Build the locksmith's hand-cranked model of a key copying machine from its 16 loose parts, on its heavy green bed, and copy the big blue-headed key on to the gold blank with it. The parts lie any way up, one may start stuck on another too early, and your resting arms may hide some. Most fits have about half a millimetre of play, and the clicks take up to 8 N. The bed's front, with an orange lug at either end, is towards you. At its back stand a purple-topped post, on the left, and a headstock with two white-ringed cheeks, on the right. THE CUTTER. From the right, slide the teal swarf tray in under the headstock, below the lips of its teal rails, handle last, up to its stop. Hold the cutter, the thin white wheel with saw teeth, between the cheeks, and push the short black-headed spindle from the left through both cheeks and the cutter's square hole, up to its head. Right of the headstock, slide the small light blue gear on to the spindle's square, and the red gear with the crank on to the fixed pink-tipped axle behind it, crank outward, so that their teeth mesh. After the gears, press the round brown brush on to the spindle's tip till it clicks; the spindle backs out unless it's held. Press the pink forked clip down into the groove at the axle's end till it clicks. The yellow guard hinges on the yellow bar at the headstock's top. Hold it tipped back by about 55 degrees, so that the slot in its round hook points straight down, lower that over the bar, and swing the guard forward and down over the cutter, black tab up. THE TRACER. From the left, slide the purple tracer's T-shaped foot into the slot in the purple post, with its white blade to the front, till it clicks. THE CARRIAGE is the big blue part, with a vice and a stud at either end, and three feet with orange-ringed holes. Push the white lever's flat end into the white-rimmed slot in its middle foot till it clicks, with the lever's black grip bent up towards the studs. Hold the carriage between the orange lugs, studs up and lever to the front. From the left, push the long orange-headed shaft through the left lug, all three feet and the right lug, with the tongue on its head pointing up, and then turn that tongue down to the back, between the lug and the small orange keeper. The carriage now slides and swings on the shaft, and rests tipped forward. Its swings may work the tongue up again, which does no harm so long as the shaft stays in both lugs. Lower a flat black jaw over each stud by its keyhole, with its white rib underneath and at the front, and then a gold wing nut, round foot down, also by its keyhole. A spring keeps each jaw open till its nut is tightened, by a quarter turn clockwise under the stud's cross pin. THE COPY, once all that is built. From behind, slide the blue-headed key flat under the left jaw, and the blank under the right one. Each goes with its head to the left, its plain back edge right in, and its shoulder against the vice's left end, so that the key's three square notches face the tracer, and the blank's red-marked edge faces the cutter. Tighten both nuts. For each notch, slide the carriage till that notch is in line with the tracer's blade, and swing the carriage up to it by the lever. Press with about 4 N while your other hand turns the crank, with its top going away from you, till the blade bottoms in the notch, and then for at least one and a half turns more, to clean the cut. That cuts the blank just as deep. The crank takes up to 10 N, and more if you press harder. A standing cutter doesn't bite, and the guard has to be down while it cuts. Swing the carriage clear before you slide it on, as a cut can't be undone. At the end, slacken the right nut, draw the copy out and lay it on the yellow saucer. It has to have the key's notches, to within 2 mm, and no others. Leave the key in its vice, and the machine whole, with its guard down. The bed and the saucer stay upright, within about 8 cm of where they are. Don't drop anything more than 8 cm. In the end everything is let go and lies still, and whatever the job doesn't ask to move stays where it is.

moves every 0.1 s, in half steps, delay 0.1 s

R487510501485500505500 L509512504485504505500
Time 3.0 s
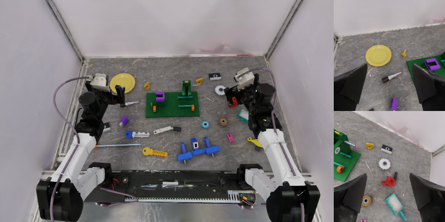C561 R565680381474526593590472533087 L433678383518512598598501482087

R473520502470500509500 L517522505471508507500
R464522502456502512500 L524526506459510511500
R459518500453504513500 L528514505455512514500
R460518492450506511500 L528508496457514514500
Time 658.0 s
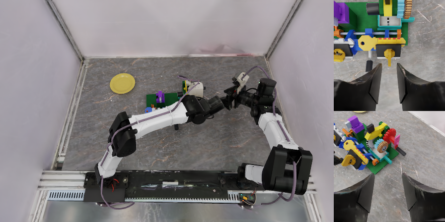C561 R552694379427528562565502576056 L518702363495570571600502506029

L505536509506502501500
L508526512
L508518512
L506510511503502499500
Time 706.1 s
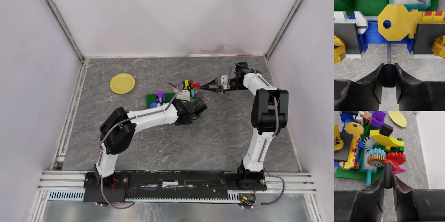C561 R535707398403521507496451587015 L508722362498583555600499506019

L492504492
L493502495
L493500495
L493498495
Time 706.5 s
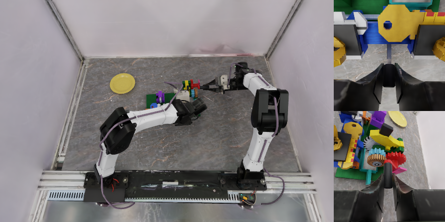C561 R535707398403521507496451587015 L508723362498584555600499506020

L495498496
L495498496
L495498496
L495498496
L494498498
L494498498
L494498498
L494498498
L496496500495502502490
L496492505492500503490
L501488509488500502490
L503484512487500501490
L503484514487500501490
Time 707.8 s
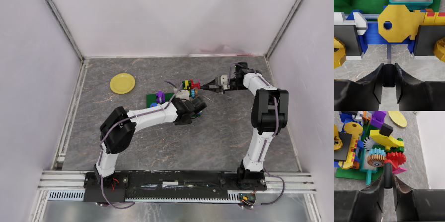C561 R535707398403521507496451587015 L508722362498586551600499506020

L501484513486500503490
L498488510491496507490
L496492505497492512490
L489496506502492512490
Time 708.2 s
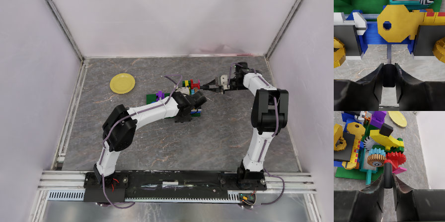C561 R535707398403521507496451587015 L508721363497589545600500506020

L483496508504492510490
L478496510505490509490
L481496509505492509490
L483496510506492507490
L489496511506498502490
L493496510506502496490
L493496510506502496490
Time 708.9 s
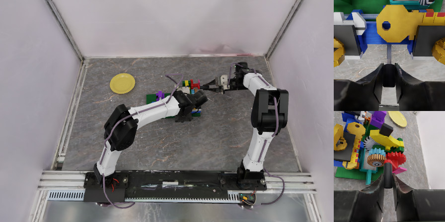C561 R535707398403521507496451587015 L508721363496590544600501506020

L493494510506500496490
L495490513505500498490
L493488512
L495488513
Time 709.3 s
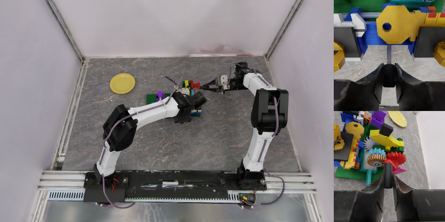C561 R535707398403521507496451587015 L508722363497590544600501505020

L495488513505498498490
L495488513507498499490
L495488513507498499490
L495488511506498501490
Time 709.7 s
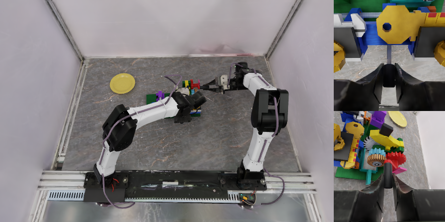C561 R535707398403521507496451587016 L507722363498590544600500504020

L497488512506498501490
L500488511506498501490
L500488511504498500490
L500490511504498500490
L500490511504498500490
L498490510
L500490511
L500490511
L502490510505498498490
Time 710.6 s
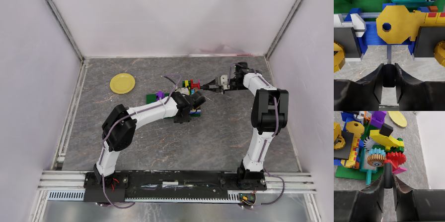C561 R535707398403521507496451587016 L507722363497590543600501504020

L502490510505498498490
L504492510505498498490
L505492509505498498490
L505492509505498498490
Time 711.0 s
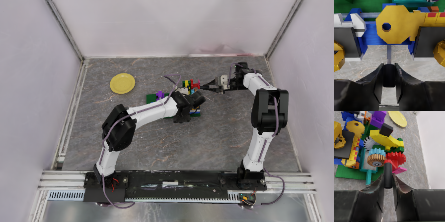C561 R535707398403521507496451587016 L507722363497590543600501505020

L503494508505498498490
L503494508
L503494508
L504496506
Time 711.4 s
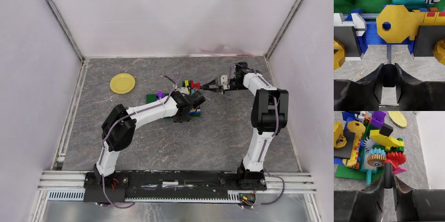C561 R535707398403521507496451587016 L506721363497590544600501505019

L504498506
L505498504
L505500504
L505500504
L505500504
L505502504
L505502504
L505502504
L505502504
L505502504
L503502503
L502494505496500498490
L502488510490500498490
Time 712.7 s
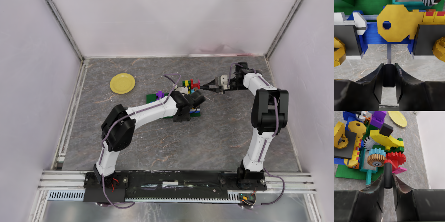C561 R535707398403521507496451587016 L506720363497590545600501505020

L503484514486500498490
L503488514481500498490
L503496508484502497490
L503496508487500495490
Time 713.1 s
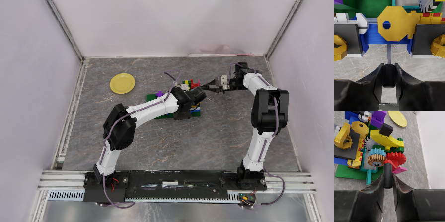C561 R535707398403521507496451587016 L507718365496591542600502506020

L503496508492502492490
L505496509492502492490
L503496508492502492490
L503496508492502492490
L503496508494502493490
L505496509494502493490
L505496509494502493490
L505494509494502493490
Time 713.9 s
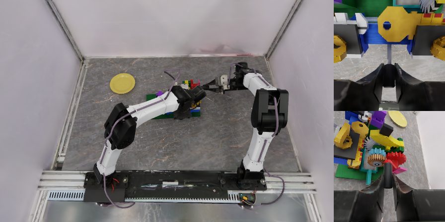C561 R535707398403521507496451587016 L507718365496591540600502506019

L505496509494502493490
L505494509495502496490
L505494509495502496490
L505494509495502496490
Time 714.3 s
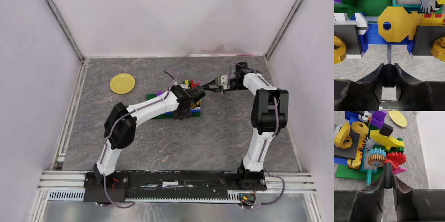C561 R535707398403521507496451587016 L507718365496592539600502506019

L503496508
L505496509
L503494508
R499484517 L506494507
R499468534504500502490 L508494506500502496490
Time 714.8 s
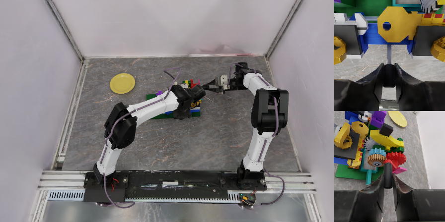C561 R535707398403521507496451587016 L507718365496592538600502506019

R498462556506500501490 L507492509
R499462574508500501490 L505490515498500495490
R499472589514500502490 L506488516499500493490
R502486603522500500490 L506490516496500494490
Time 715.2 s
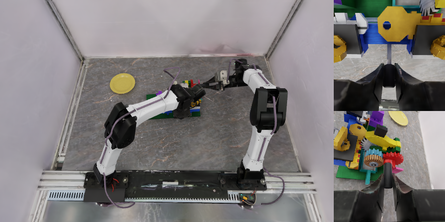C561 R535705401403523506495458590015 L507717365497592539600501506020

R502512607527500498490 L507492514496500494490
R504540604524502495490 L506494511495502496490
R504566587518502493490 L507498509495502496490
R506588574511502489490 L507498509493502495490
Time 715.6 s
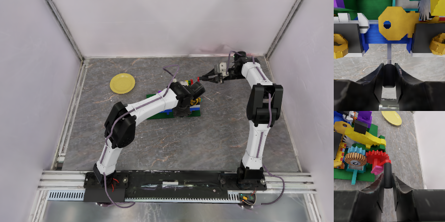C561 R534703411402521506496454589015 L507716367497592538600501506020

R505608554503504488490 L507498509493502495490
R507624540495504487490 L507496509492502494490
R506632516489504485490 L506496511493502495490
R506640496485504485490 L506496511494502493490
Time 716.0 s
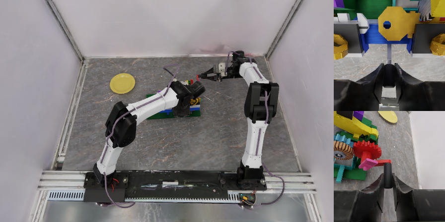C561 R534708417402519507496449586015 L507716367497593536600501506019

R505642474479504487490 L506494511494502493490
R504644454472504488490 L505494513494502493490
R506632431463504489490 L505494513492502492490
R506614414456504492490 L505492513494502493490
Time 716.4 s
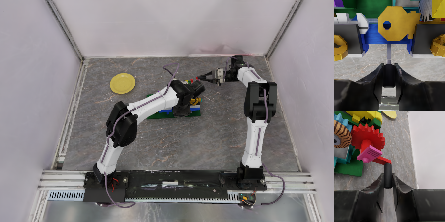C561 R534716419402518509496440580015 L507716367497594534600501506019

R505586396452502495490 L507492514494502493490
R503542397459502500490 L506492516494502493490
R502498434489500495490 L506492516494502493490
R502484444499500497490 L506490518494502493490
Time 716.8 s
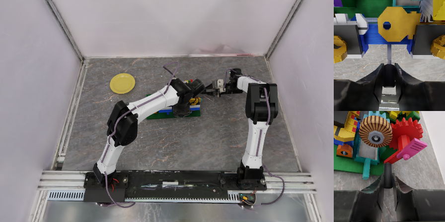C561 R535725404402518506497456590015 L507716367497595531600501506019

R499470456505500498490 L506490518496500494490
R499460462508500501490 L506490518499500493490
R499448476511500500490 L507490518501500492490
R500444485510500502490 L507490518501500492490
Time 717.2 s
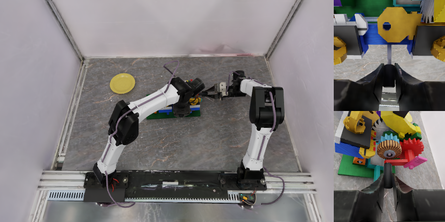C561 R535718396402518507498454588015 L507716367496596529600502506019

R499462493 L507490518501500492490
R500466500503500499490 L507490518501500492490
R503470503499500497490 L507490520503500493490
R503474503 L507490520503500493490
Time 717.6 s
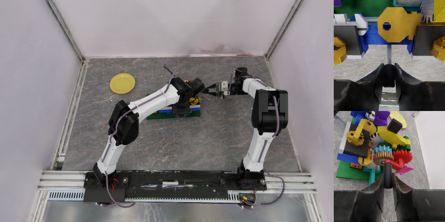C561 R535711396402517508497447585015 L507716367496596529600502506019

R501470509 L508492517505500493490
R500474511493500495490 L508494512505502493490
R499474513493500495490 L509494510507502494490
R501480509493500495490 L509494510507502494490
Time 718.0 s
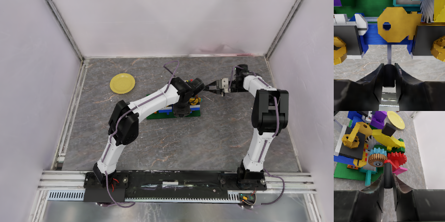C561 R535707398402519508497446584015 L507716366496596529600502506019

R499486506490500498490 L509496508507502494490
R498486510491500501490 L508496508509502495490
R498484514490500502490 L508498506509502495490
R497484518490500502490 L507500503509502495490
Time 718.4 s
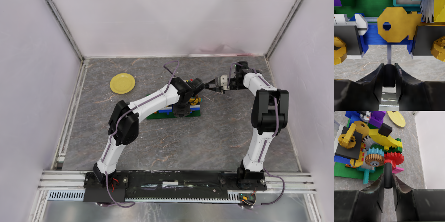C561 R535706399403522508495448585015 L507716366496596529600502506019

R498484521490500502490 L507500503510502496490
R497486518493500501490 L507500503510502496490
R498490514 L507500503510502498490
R500492511 L507500503508502497490
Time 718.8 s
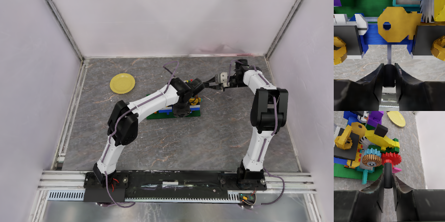C561 R535705401403523507495450587015 L507717366497595530600501506019

R500492511 L507500503508502497490
R499492513 L507500503508502497490
R499492513 L507500503507502499490
R500492511 L507500503
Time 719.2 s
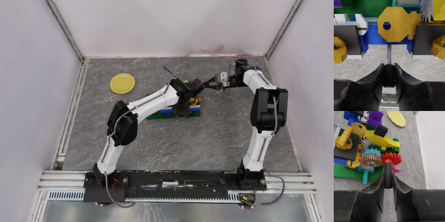C561 R535705401403523507495451587015 L507717366497595531600501506020

R501494509 L507500503
R499496506 L506500502
R498498504 L506500502
R498498504 L506500502
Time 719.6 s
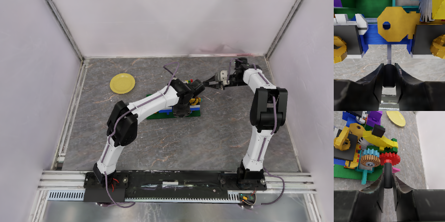C561 R535704402403523507495452588015 L507716367497595533600501506020

L506500502
L506500502
L506500502
L506500502
R500492522 L505492513498500495490
R498488540 L504484526495498491490
R497492558504500502490 L506484527495498491490
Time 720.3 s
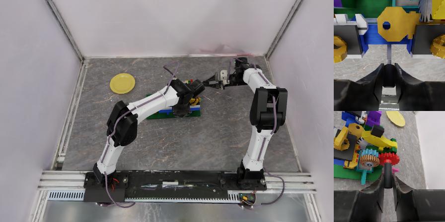C561 R535704403403523507495452587015 L507716367497594533600501506020

R498504562 L506482527495498491490
R499522558503500499490 L506484527495498491490
R499534558 L508484527498500490490
R500552550 L508484527498500490490
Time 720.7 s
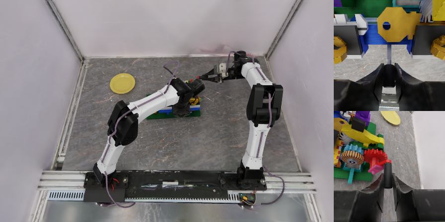C561 R534704412403522507495452588015 L507716367497595531600502506019

R502564546502502494490 L508482527499500491490
R503578534501502494490 L508484527499500491490
R504590526499502491490 L508484527499498491490
R504600510498502490490 L508484527499498491490
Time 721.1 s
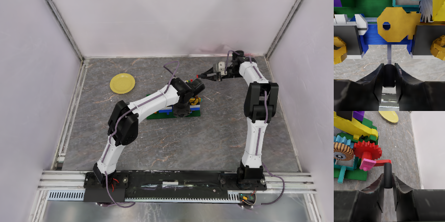C561 R534708417402519506496452588015 L507716367497595530600502506019

R504608495496502490490 L508484527499498491490
R508610477491504490490 L508484527499498491490
R510614461489504491490 L508484527499498491490
R510604441482504490490 L508484527499498491490
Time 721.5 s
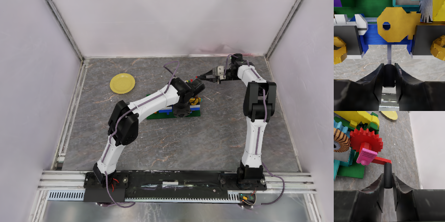C561 R534715419402518507497446584015 L507716367496595530600502506019

R509588423476504490490 L508484527499498491490
R506560414475502492490 L508484527500498489490
R506524420488502493490 L508484527500498489490
R507500431499502491490 L508484527500498489490
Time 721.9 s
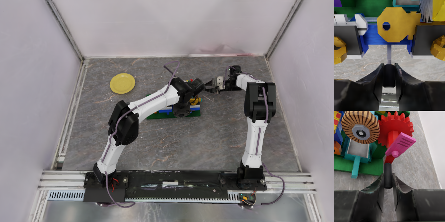C561 R534726409402517506498454589015 L507716367496595530600502506019

R507486433504500491490 L508484527500498489490
R505470443506500492490 L508484527500498489490
R506460450508500492490 L508484527500498489490
R505448458509500493490 L508484527500498489490
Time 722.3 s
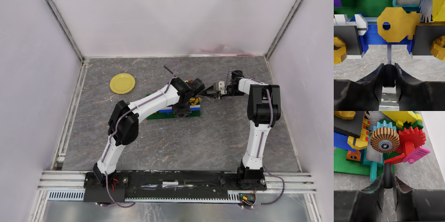C561 R535723400402517506498457590015 L507716367496595530600502506019

R505440467511500494490 L508484527500498489490
R504436484513500495490 L508484527500498489490
R504434495516500494490 L508484527500498489490
R501438509514500493490 L508484527500498489490
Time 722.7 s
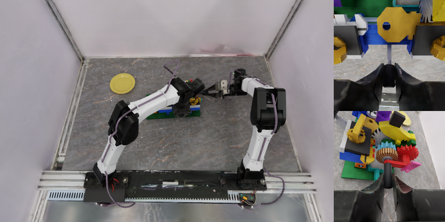C561 R535713396402517506498455589015 L507716367496595530600502506019

R500444522512500492490 L508484527500498489490
R501458529506500492490 L508484527500498489490
R500468530499500491490 L508484527500498489490
R501478538494500493490 L508484527500498489490
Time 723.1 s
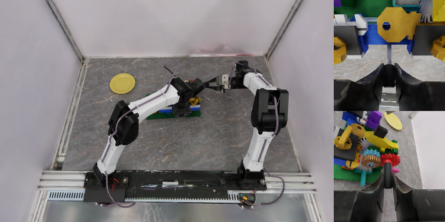C561 R535704401402518508497447585015 L507716367496595530600502506019

R501482548496500494490 L508484527500498489490
R501494553499502493490 L508484527500498489490
R502506557501502492490 L508484527500498489490
R504524558503502493490 L508484527500498489490
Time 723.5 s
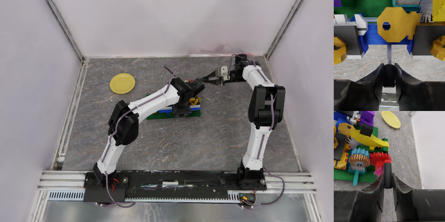C561 R535703408402519507496451587015 L507716367496595530600502506019

R502536562504502491490 L508484527500498489490
R503554555504502491490 L508484527500498489490
R504566547502502490490 L508484527500498489490
R505580535502502490490 L508484527500498489490
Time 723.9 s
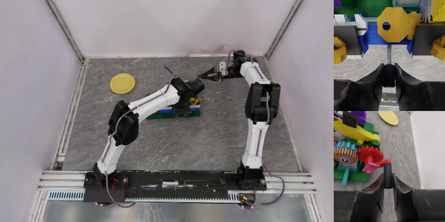C561 R534705415402519506497453588015 L507716367496595530600502506019

R504592526501502487490 L508484527500498489490
R504600510501502487490 L508484527500498489490
R505610498497502486490 L508484527500498489490
R508612482497504488490 L508484527500498489490
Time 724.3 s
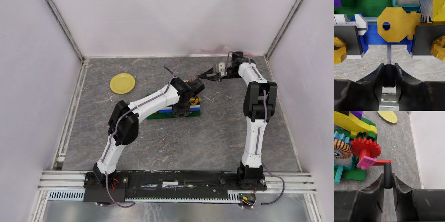C561 R534710418402517506497451587015 L507716367496595530600502506019

R510614467492504488490 L508484527500498489490
R510606452488504486490 L507484525501500492490
R510586441481504488490 L508486521501500492490
R508568434479504489490 L509486519501500492490
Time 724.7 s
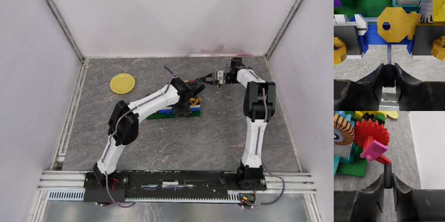C561 R534719417402516508497444583015 L507716367496595530600502506019

R507542447481504490490 L509486519501500492490
R509516465494502489490 L507488518501500492490
R508508475501502487490 L508488517503500493490
R509506473501502487490 L508488517503500493490
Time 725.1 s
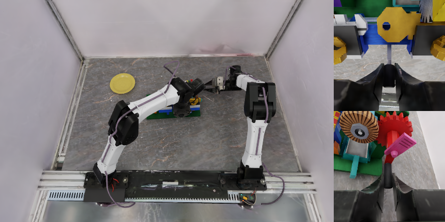C561 R534725410402516506498452588015 L507716367496595530600502506019

R507506468501502487490 L506490516503500493490
R508504471503502488490 L507490514502500494490
R507502473505502489490 L507490514502500494490
R508502482507502490490 L507490514502500494490
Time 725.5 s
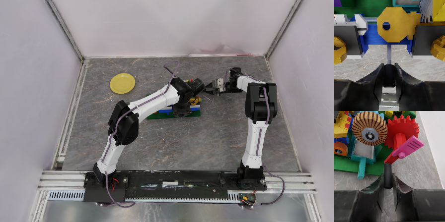C561 R534726407402517506498454589015 L507716367496595530600502506019

R507502488507502490490 L507490514502500494490
R507502494507502488490 L507490514502500494490
R506502496507502488490 L507490514502500494490
R506502496507502488490 L507490514502500494490
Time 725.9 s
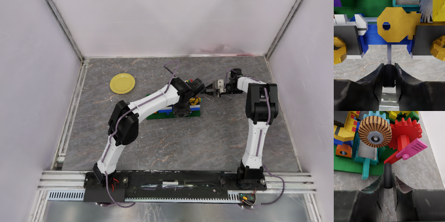C561 R535726405402517506498455589015 L507716367496595530600502506019

R506502496509502489490 L507490514502500494490
R507502499507502490490 L507490514502500494490
R506504502506502492490 L507490514502500494490
R504506506505500493490 L507490514502500494490
